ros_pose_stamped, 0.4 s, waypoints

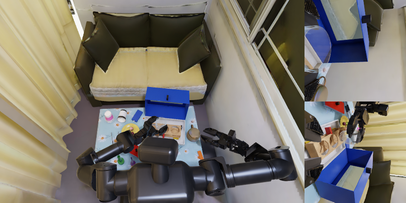R 331 -328 247, 56 75 -34, 80 -60 0, 31. L 467 -70 184, 62 -74 -25, -77 -64 2, 75. Camera -143 45 1392, 54 -3 -84, -5 -100 1
right_pose: {position: {x: 0.3308, y: -0.3279, z: 0.2474}, orientation: {x: -0.731, y: -0.366, z: -0.515, w: 0.257}}
right_gripper: {position: 0.0310}
left_pose: {position: {x: 0.4673, y: -0.0704, z: 0.1843}, orientation: {x: 0.718, y: -0.329, z: 0.554, w: 0.265}}
left_gripper: {position: 0.0753}

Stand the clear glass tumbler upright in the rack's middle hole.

right_pose: {position: {x: 0.3309, y: -0.3277, z: 0.2477}, orientation: {x: -0.730, y: -0.367, z: -0.516, w: 0.257}}
right_gripper: {position: 0.0319}
left_pose: {position: {x: 0.4640, y: -0.1045, z: 0.1590}, orientation: {x: 0.659, y: -0.362, z: 0.580, w: 0.312}}
left_gripper: {position: 0.0627}
